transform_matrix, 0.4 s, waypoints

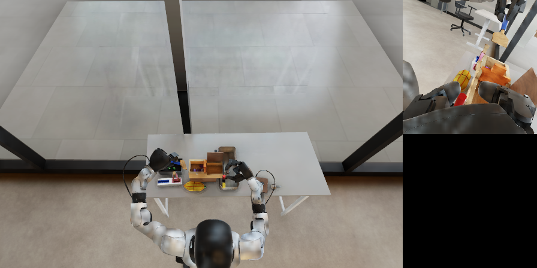R 342 -68 156, -19 95 -26, 90 28 34, 23, tips -20 83 123, -18 114 115, -53 60 56. L 358 188 232, 43 -42 -80, 46 -66 59, 12, tips 1 72 125, 0 91 128, 42 40 58. Camera -97 22 1204, 53 4 -85, 5 -100 -1
right matrix: -0.397 0.898 -0.189 0.342 0.173 0.275 0.946 -0.068 0.902 0.343 -0.264 0.156; gripper: 0.023; thumb: -0.020 0.083 0.123; index: -0.018 0.114 0.115; middle: -0.053 0.060 0.056
left matrix: 0.773 0.463 0.433 0.358 0.627 -0.659 -0.416 0.188 0.092 0.593 -0.800 0.232; gripper: 0.012; thumb: 0.001 0.072 0.125; index: 0.000 0.091 0.128; middle: 0.042 0.040 0.058

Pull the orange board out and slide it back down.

right matrix: -0.788 0.616 -0.003 0.350 0.431 0.555 0.712 -0.034 0.440 0.560 -0.702 0.180; gripper: 0.032; thumb: -0.020 0.084 0.123
left matrix: 0.773 0.464 0.432 0.358 0.628 -0.659 -0.415 0.188 0.093 0.592 -0.801 0.233; gripper: 0.000; thumb: 0.001 0.073 0.125; index: 0.000 0.092 0.129
